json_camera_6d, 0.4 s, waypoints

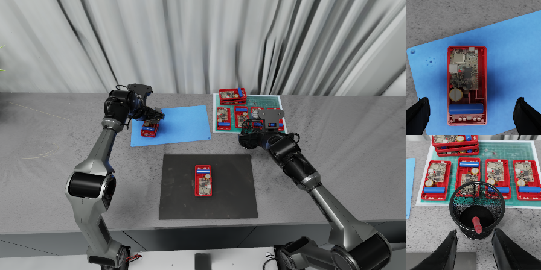R 193 -9 791, -3 -24 97, 100 -2 3, 31. L -214 -77 897, 9 5 99, 98 16 -10, 80. Camera 821, 2 -56 -83
{"right": {"position": [0.193, -0.009, 0.791], "rotation": [-0.014, -0.972, -0.236, 0.999, -0.022, 0.030], "gripper": 0.031}, "left": {"position": [-0.214, -0.077, 0.897], "rotation": [0.167, -0.986, 0.030, 0.982, 0.163, -0.096], "gripper": 0.080}}

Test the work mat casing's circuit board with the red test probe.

{"right": {"position": [0.193, -0.009, 0.791], "rotation": [-0.016, -0.975, -0.221, 0.999, -0.024, 0.031], "gripper": 0.031}, "left": {"position": [-0.211, -0.078, 0.902], "rotation": [0.150, -0.988, 0.031, 0.983, 0.146, -0.107], "gripper": 0.080}}
